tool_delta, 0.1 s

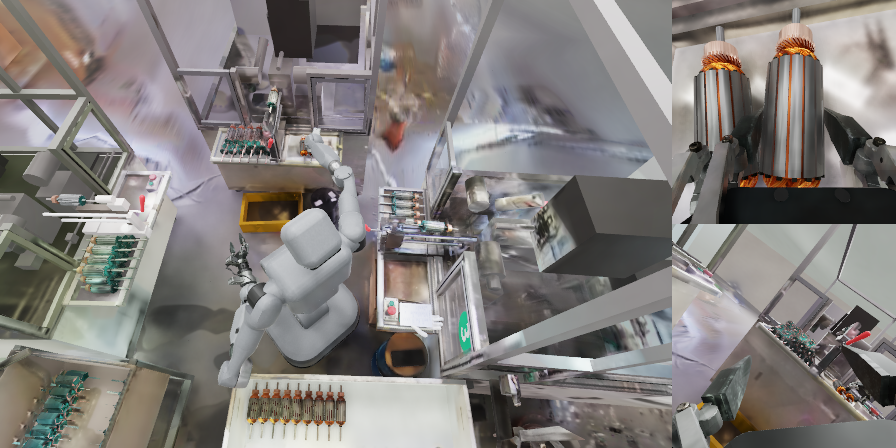R -503 1443 760, -36 -12 93, 66 -73 16, 88. L -139 1539 1459, -7 78 62, 98 17 -10, 56. Camera 1852, 0 86 50, 100 0 0

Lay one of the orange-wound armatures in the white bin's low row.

R500500500500500500500 L499499500498501503460
